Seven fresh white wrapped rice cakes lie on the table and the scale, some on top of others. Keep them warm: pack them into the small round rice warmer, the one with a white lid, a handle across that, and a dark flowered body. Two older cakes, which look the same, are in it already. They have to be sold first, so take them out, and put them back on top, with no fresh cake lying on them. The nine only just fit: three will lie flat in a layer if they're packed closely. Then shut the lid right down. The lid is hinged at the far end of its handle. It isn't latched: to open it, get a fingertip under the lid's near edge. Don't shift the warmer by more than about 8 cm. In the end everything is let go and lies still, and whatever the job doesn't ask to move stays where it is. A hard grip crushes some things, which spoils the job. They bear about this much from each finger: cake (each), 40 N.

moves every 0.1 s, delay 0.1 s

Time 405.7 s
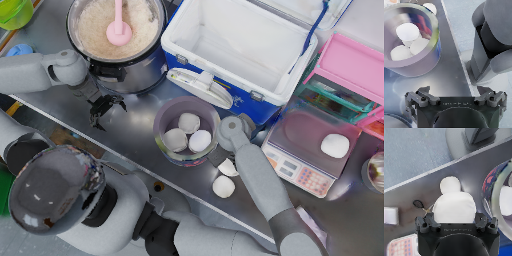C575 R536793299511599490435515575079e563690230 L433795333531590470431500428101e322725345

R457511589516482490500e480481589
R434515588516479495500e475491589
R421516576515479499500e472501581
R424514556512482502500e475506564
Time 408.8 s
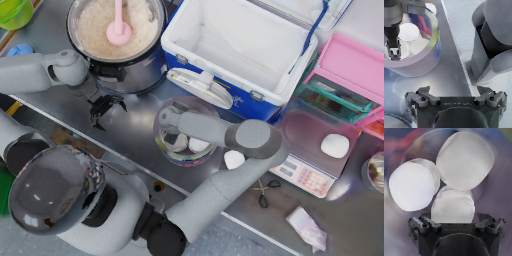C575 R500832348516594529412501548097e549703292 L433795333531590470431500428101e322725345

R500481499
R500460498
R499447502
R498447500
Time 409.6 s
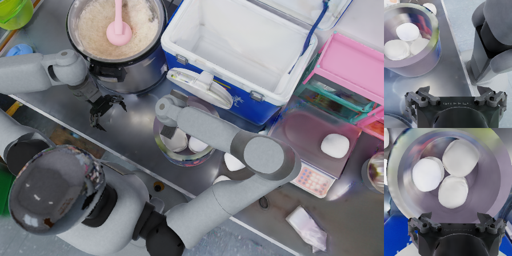C575 R499803347517594528412501548097e551689280 L433795333531590470431500428101e322725345

R499500498
hold
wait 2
R511498497500501498500e501496494
R539492488499503495500e505485476
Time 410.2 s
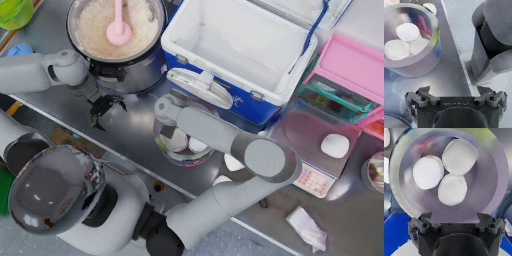C575 R500801347517594529412501548097e551686277 L433795333531590470431500428101e322725345

R572485474497506491500e508474452
R592477459496509490500e509469431
R595474444495511492500e507472417
R583476433495512496500e505481409
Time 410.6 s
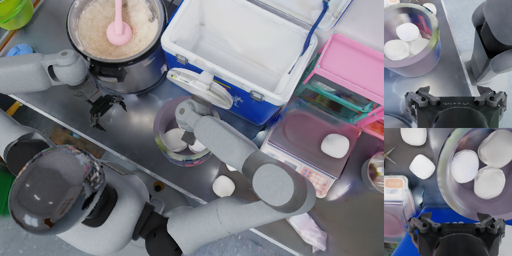C575 R528795334529593522417513555097e553678258 L433795333531590470431500428101e322725345

R560483432496511501500e502493413
R537492439497509504500e500503424
R519498453498506505500e500509442
R507500471499503504500e500508464
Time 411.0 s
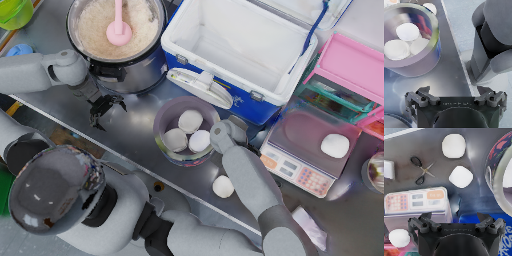C575 R550789309530595512425516564097e554675227 L433795333531590470431500428101e322725345

R502500489e500504485
R500500498
hold
hold
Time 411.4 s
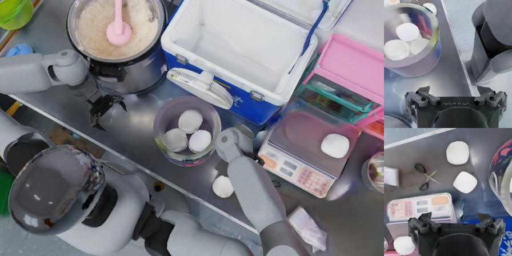C575 R551789304528595511426514566097e554677219 L433795333531590470431500428101e322725345

hold
R502501500499501501500e500500501
R506502501499503501500e501500504
R514503503498506502500e502501507
R521504504498509503500e503501511
R529506506497512503500e504501515
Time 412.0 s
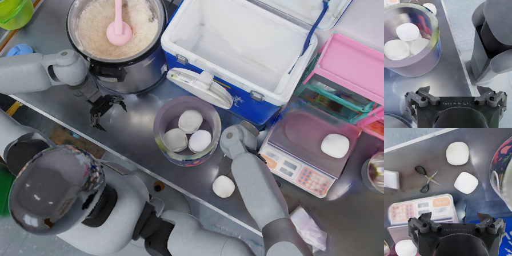C575 R554790304526596507429514569097e555677221 L433795333531590470431500428101e322725345

R534508507497515504500e505502519
R539509507496517504500e506504522
R544510507496519504500e507506524
R548512507497520505500e507507526
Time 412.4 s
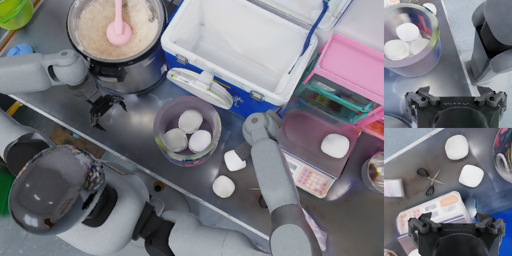C575 R567794306520598498444514582097e557678229 L433795333531590470431500428101e322725345

R552513507497521504500e507509528
R555514506497521503500e508511530
R556514506498521503500e508514530
R558514505499522502500e508516530
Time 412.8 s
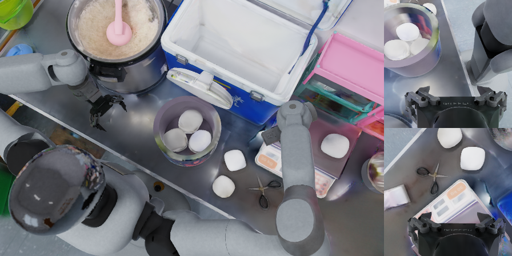C575 R585799309511599489469514594097e560682240 L433795333531590470431500428101e322725345

R560514504500521500500e507518531
R559513504500520499500e507520531
R558511505501519499500e506522530
R557510505502518498500e506524529
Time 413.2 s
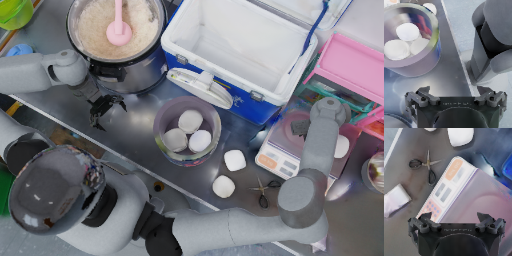C575 R607805311505599487496513599097e563689251 L433795333531590470431500428101e322725345

R555508505502516497500e505525527
R551506505502514496500e504526525
R548504506503512496500e503525523
R543502507504511496500e502524520
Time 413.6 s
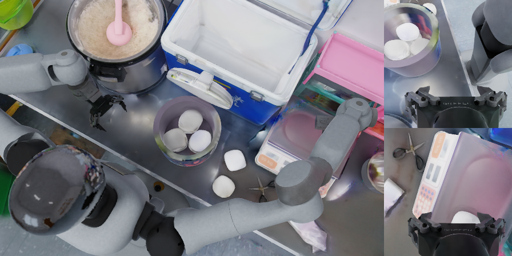C575 R628808314505599490520509598097e565700262 L433795333531590470431500428101e322725345

R539501505503509495500e501522517
R533500505503507495500e501520514
R527500505503506496500e500518512
R522499504502504497500e500515510
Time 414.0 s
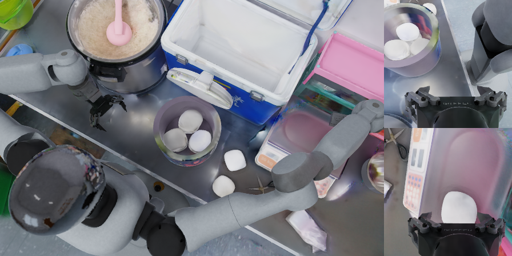C575 R640809316509599494530503595097e565707268 L433795333531590470431500428101e322725345

R516499503501503497500e500512508
R510499503e500506504
R504499503e500502502
hold
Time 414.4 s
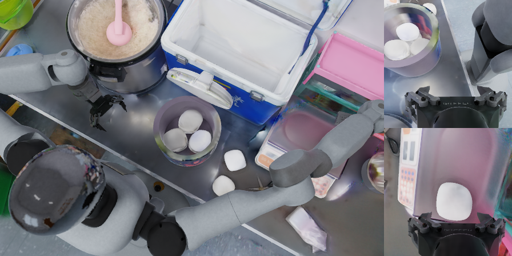C575 R645809317512599495534501594097e565711270 L433795333531590470431500428101e322725345

hold
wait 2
R497515501501501500500
R495529502
R494525498
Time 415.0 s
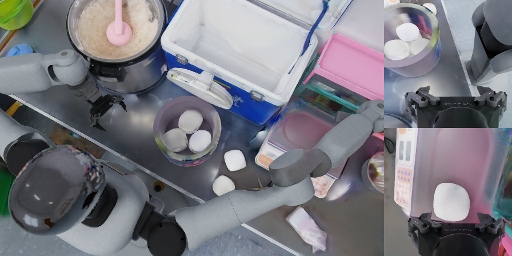C575 R645811318513599496534499594097e565712271 L433795333531590470431500428101e322725345

R497525497
R501530500
R499524499
R499509500500501500494
